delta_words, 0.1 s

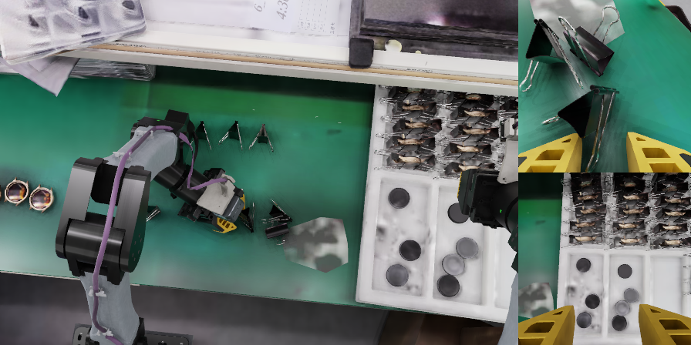R 307 732 188, 6 86 50, 100 -1 -10, 38. L -44 1028 202, 71 58 -40, -47 -4 -88, 25. Camera 1046, 0 96 27, 100 0 0

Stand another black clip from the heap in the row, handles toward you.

R tipaway 0 open 1 L up 2 away 4 tipaway 1 open 1
